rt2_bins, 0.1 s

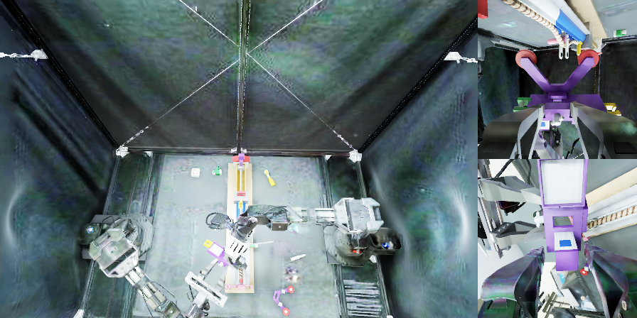R -95 13 260, -44 26 -86, 74 -43 -51, 42. L -121 57 224, 84 -48 -26, 50 87 -1, 30. Camera -208 17 1216, 45 -1 -89, 2 -100 2

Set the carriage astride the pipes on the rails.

0 128 128 128 128 128 128 77 128 128 128 128 128 128 255
